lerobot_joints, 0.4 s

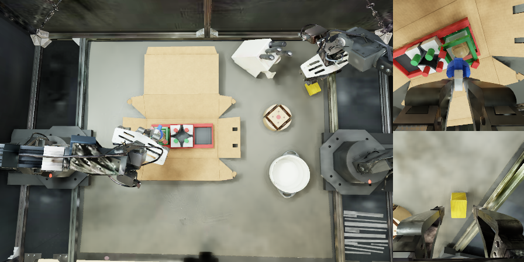R joints -66 3 33 -2 61 3, 259 -350 52, -13 -6 -99, 40 -92 1, 44. L joints -4 -8 36 26 57 98, 70 149 118, 33 -16 -93, 38 93 -2, 10. Camera 4 4 860, 10 3 -99, 2 -100 -3
{"right_j1.pos": -66.0, "right_j2.pos": 3.1, "right_j3.pos": 33.3, "right_j4.pos": -2.0, "right_j5.pos": 60.8, "right_j6.pos": 2.9, "right_grip.pos": 67, "left_j1.pos": -3.9, "left_j2.pos": -7.6, "left_j3.pos": 36.1, "left_j4.pos": 26.1, "left_j5.pos": 56.8, "left_j6.pos": 97.6, "left_grip.pos": 16}

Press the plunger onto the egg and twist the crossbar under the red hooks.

{"right_j1.pos": -66.0, "right_j2.pos": 3.1, "right_j3.pos": 33.3, "right_j4.pos": -2.0, "right_j5.pos": 60.8, "right_j6.pos": 2.9, "right_grip.pos": 68, "left_j1.pos": -3.9, "left_j2.pos": -6.6, "left_j3.pos": 36.8, "left_j4.pos": 26.3, "left_j5.pos": 56.0, "left_j6.pos": 97.0, "left_grip.pos": 0}
